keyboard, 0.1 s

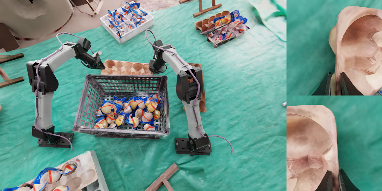R 47 737 482, -30 95 5, 94 31 -16, 8. L -309 739 530, 56 83 1, 83 -56 -7, 10. Camera 788, -2 92 38, 100 2 0

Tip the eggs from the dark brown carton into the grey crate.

R> f3 x2 L> f2 w1 x5
